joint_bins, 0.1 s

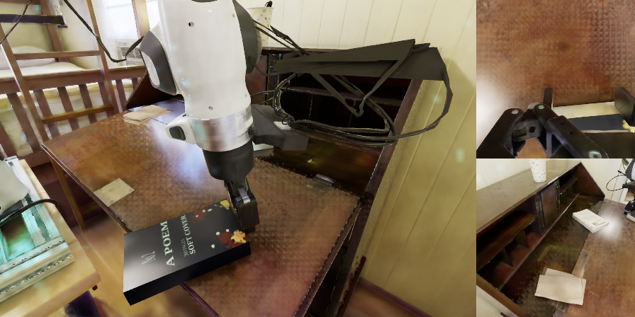R joints 0 37 -53 -129 70 143 106, 318 -441 -6, 18 -4 -98, -51 -86 -6, 63. Camera 71 -657 292, 65 59 -48, 67 -74 -1

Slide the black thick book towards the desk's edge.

128 128 128 128 128 128 128 191
